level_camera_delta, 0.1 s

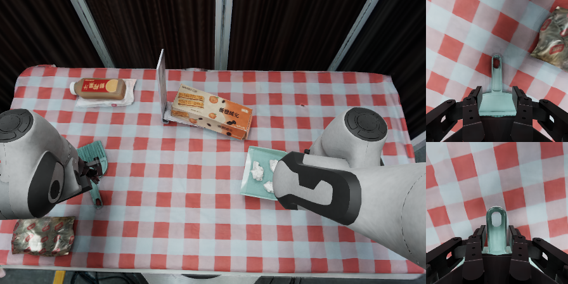R 243 794 238, -2 100 1, -24 1 -97, 33. L -320 794 228, 0 100 -1, -91 0 -42, 44. Camera 872, 1 92 40, 100 -1 0

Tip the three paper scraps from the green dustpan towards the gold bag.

R548497508497519498467 L500500500500500500501
